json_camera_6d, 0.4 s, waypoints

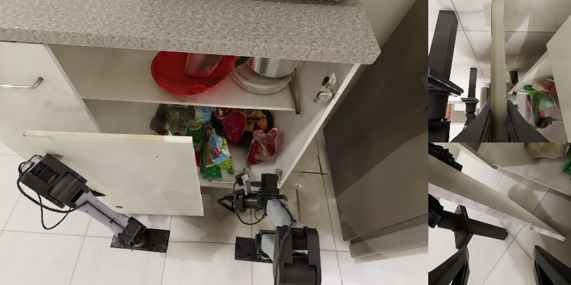R 40 217 921, -91 3 41, 41 -4 91, 59. L -437 197 939, 70 39 60, 3 -86 52, 12. Camera 1022, 2 -51 -86
{"right": {"position": [0.040, 0.217, 0.921], "rotation": [-0.047, -0.999, -0.020, 0.412, -0.038, 0.910], "gripper": 0.059}, "left": {"position": [-0.437, 0.197, 0.939], "rotation": [-0.716, 0.341, 0.609, 0.030, -0.856, 0.515], "gripper": 0.012}}

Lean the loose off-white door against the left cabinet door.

{"right": {"position": [0.016, 0.200, 0.902], "rotation": [-0.193, -0.713, -0.674, 0.151, -0.701, 0.697], "gripper": 0.060}, "left": {"position": [-0.441, 0.199, 0.943], "rotation": [-0.721, 0.329, 0.610, 0.040, -0.859, 0.511], "gripper": 0.000}}
